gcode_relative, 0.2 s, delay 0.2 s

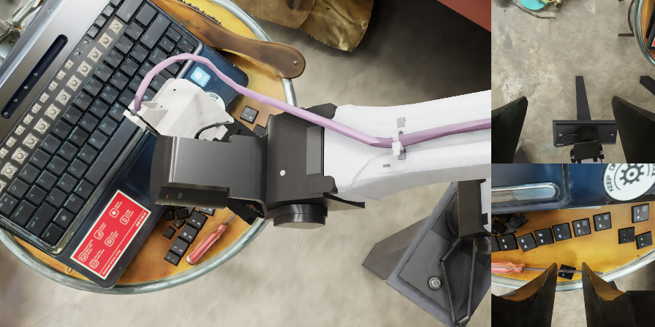R 239 -108 33, 42 -7 -90, -1 -100 7, 25. L 279 279 305, 47 0 -88, 0 -100 0, 87. Camera 150 4 757, 13 -18 -98, -81 -58 0

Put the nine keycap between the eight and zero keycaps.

T1 G91 G1 X-0.1 Y0.0 Z-5.7 A0.4 B-0.5 C-1.9 S25.2
